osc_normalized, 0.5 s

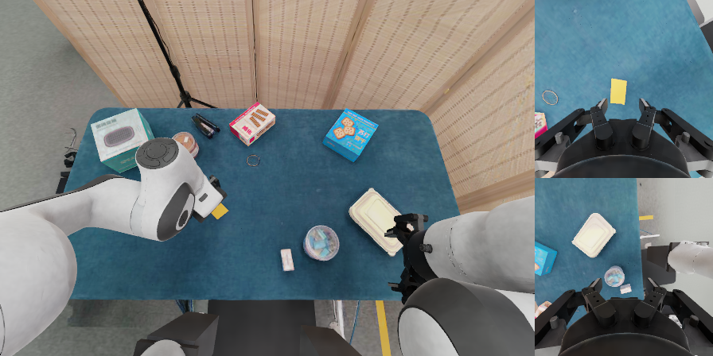R 329 -247 310, -2 1 -100, -100 2 2, 85. L 450 199 107, -1 0 -100, -83 56 1, 62. Camera 293 -1 767, 37 3 -93, 10 -99 1

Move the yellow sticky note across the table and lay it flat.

[0.000, 0.000, 0.000, 0.000, 0.000, 0.000, -1.00, 0.086, -0.038, -0.361, 0.000, 0.005, -0.129, -0.46]
